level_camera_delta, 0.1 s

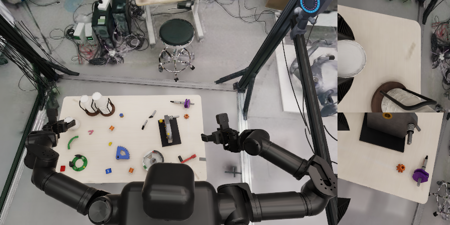R 217 1083 318, -33 85 42, 91 18 36, 94. L -659 1232 439, 0 81 58, 100 0 0, 57. Camera 1288, -1 93 38, 100 1 0

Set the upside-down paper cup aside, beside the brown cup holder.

R500500500500500500496 L500500500500500500496
